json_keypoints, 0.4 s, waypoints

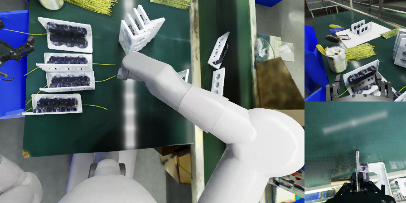R 433 -162 71, 3 -51 -86, 100 -4 7, 5. L 466 312 229, 93 -26 -25, -28 -96 -3, 70. Camera 297 37 701, 9 -28 -96, 13 -95 29
{"right": {"points": [428.8, -100.9, 174.0, 420.5, -161.9, 70.2, 445.5, -163.0, 71.9]}, "left": {"points": [354.2, 343.5, 259.9, 453.3, 268.7, 227.8, 478.5, 355.5, 231.0]}}

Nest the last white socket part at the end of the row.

{"right": {"points": [427.9, -82.4, 207.3, 412.4, -143.2, 103.1, 452.4, -145.0, 105.8]}}
